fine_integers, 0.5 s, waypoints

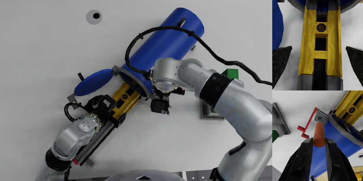R 277 -60 187, 5 -1 -100, 23 97 1, 17. L 256 77 70, 50 -43 -76, -65 -76 0, 81. Camera 123 12 839, 23 -1 -97, -4 -100 0
27727,-6047,18729,3524,30667,17,1653,25556,7714,6964,25668,-9501,9570,8106

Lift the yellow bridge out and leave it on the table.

27752,-6131,18714,3540,30699,54,148,25851,6898,7796,25068,-9723,9977,8216
